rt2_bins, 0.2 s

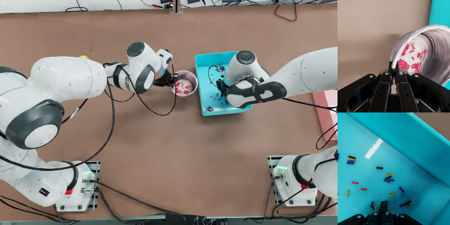R 391 -227 31, -1 0 -100, -78 -62 0, 2. L 418 47 113, 2 -35 -94, 6 -93 35, 6. Camera -20 55 1069, 30 1 -96, -3 -100 -2

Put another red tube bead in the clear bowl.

0 137 142 169 130 128 128 255 128 128 128 128 128 128 254
